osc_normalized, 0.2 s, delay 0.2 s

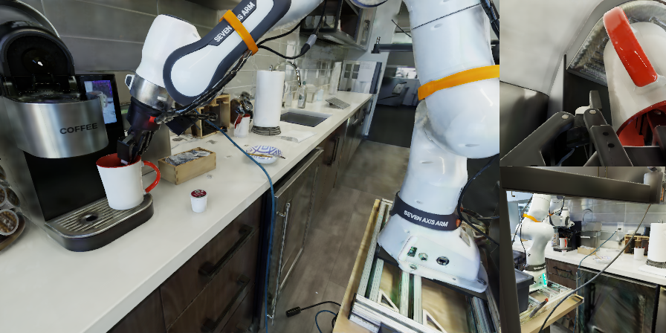R 620 344 121, 31 24 -92, -51 86 5, 31. Camera 88 642 376, 48 -78 -41, -83 -55 6

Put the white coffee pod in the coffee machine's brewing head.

[0.001, 0.001, 0.002, 0.000, 0.000, 0.000, 0.31]
